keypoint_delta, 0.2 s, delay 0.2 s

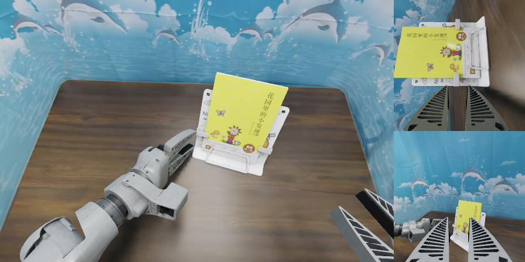R 203 267 13, -46 24 86, 89 20 42, 44. L -23 483 198, 51 47 72, -13 87 -48, 42. Camera 563, -1 90 43, 100 1 0

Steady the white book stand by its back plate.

R500500500504501502496499498 L519511527503496502502504497
